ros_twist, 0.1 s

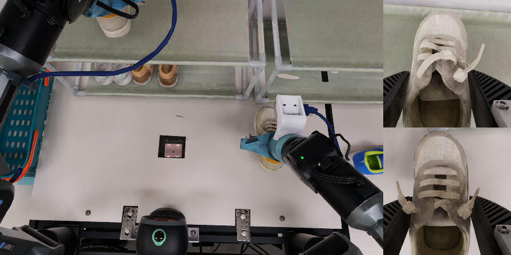R 243 -207 238, 36 -4 -93, -3 -100 3, 64. L 475 146 414, 63 1 -77, 5 -100 3, 64. Camera 88 -18 846, 29 0 -96, 3 -100 0

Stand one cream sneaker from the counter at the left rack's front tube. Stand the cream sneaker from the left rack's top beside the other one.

right_twist: {linear: {x: 0.012, y: 0.130, z: 0.004}, angular: {x: -0.08, y: -0.15, z: 0.13}}
right_gripper: {position: 0.024}
left_twist: {linear: {x: 0.000, y: 0.000, z: 0.000}, angular: {x: 0.00, y: 0.00, z: 0.00}}
left_gripper: {position: 0.024}
